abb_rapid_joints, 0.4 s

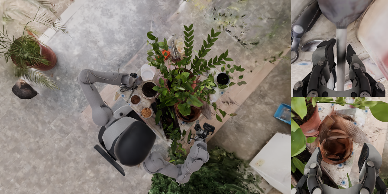R joints -59 -24 101 -123 -15 13 78, 457 -333 388, 78 24 -58, 29 -96 0, 78. L joints 152 22 -125 -115 -65 33 -20, 309 265 57, 4 -30 -95, 49 -82 29, 19. Camera 272 90 1388, 3 3 -100, 68 -73 0
T_ROB_R: MoveAbsJ [-59.3,-24.2,101.5,-122.7,-15.0,12.7,78.1], vmax, fine, tool0;
T_ROB_R: g_MoveTo 77.9;
T_ROB_L: MoveAbsJ [151.6,22.1,-124.7,-114.7,-64.8,32.8,-20.4], vmax, fine, tool0;
T_ROB_L: g_MoveTo 19.4;

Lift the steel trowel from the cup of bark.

T_ROB_R: g_MoveTo 56.0;
T_ROB_L: g_MoveTo 0.0;
